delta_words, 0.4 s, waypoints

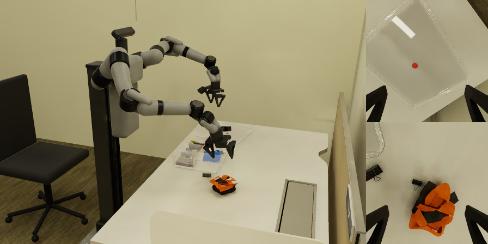R 176 710 1504, 27 96 6, 84 -21 -50, 89. L 191 654 2123, 0 100 0, -42 0 91, 89. Camera 850, 0 34 94, 100 0 0

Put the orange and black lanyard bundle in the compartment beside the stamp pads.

R right 6 down 9 near 51 tipaway 8 cw 19 tipleft 4 open 1 L right 0
